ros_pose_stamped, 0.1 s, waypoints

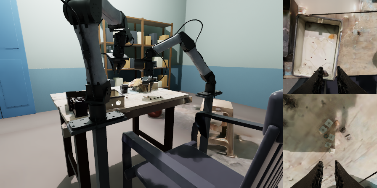R 247 -53 41, 0 -1 -100, 74 67 -1, 19. L 203 215 185, 36 -1 -93, -6 -100 -1, 22. Camera -519 575 245, 78 -58 -23, -59 -81 0
right_pose: {position: {x: 0.2468, y: -0.0533, z: 0.0414}, orientation: {x: 0.407, y: 0.913, z: -0.004, w: 0.002}}
right_gripper: {position: 0.0191}
left_pose: {position: {x: 0.2030, y: 0.2151, z: 0.1850}, orientation: {x: -0.982, y: 0.031, z: -0.184, w: 0.001}}
left_gripper: {position: 0.0217}

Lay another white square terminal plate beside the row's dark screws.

right_pose: {position: {x: 0.2500, y: -0.0510, z: 0.0371}, orientation: {x: 0.418, y: 0.909, z: -0.001, w: 0.004}}
right_gripper: {position: 0.0193}
left_pose: {position: {x: 0.2035, y: 0.2152, z: 0.1853}, orientation: {x: -0.983, y: 0.034, z: -0.183, w: 0.000}}
left_gripper: {position: 0.0209}
